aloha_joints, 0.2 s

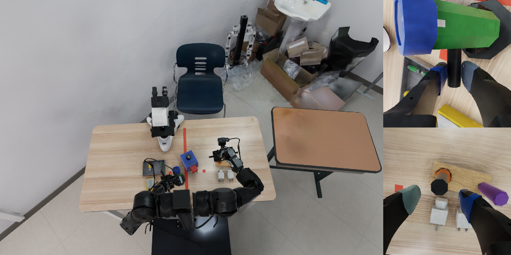R joints 33 46 -42 87 57 -18 -58, 341 -212 133, 32 5 -95, 13 -99 -1, 46. L joints 10 -30 34 100 27 -15 28, 240 95 61, 60 -24 -76, -80 -28 -54, 16. Camera -182 -38 1380, 51 0 -86, -4 -100 -2
[0.176, -0.515, 0.586, 1.752, 0.464, -0.262, 0.482, 0.16, 0.583, 0.796, -0.735, 1.522, 0.989, -0.320, -1.011, 0.46]

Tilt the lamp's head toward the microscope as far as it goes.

[0.099, -0.512, 0.530, 1.732, 0.293, -0.445, 0.542, 0.00, 0.583, 0.796, -0.735, 1.522, 0.989, -0.320, -1.011, 0.46]
